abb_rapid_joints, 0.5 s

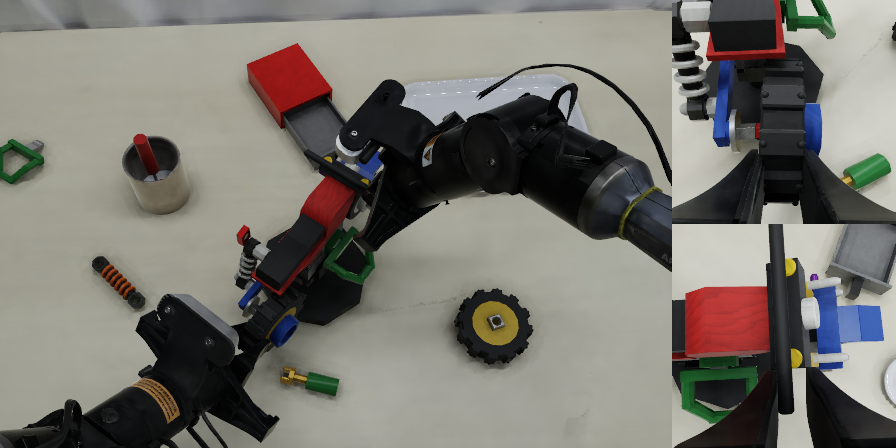R joints 34 95 -69 10 41 -27, 337 -61 166, 34 34 -88, 79 -60 7, 15. L joints -55 83 -12 -24 -32 11, 200 79 93, 61 -52 -60, -66 -75 -2, 21. Camera -6 20 737, 47 -5 -88, -4 -100 4
T_ROB_R: MoveAbsJ [33.9,95.3,-68.8,10.3,40.5,-27.3], vmax, fine, tool0;
T_ROB_R: g_MoveTo 14.9;
T_ROB_L: MoveAbsJ [-55.1,83.3,-11.8,-24.2,-31.7,11.0], vmax, fine, tool0;
T_ROB_L: g_MoveTo 21.0;

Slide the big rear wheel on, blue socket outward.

T_ROB_R: MoveAbsJ [34.1,95.4,-68.7,9.8,40.8,-27.5], vmax, fine, tool0;
T_ROB_R: g_MoveTo 0.0;
T_ROB_L: MoveAbsJ [-52.9,83.9,-11.5,-24.8,-32.5,9.5], vmax, fine, tool0;
T_ROB_L: g_MoveTo 0.0;
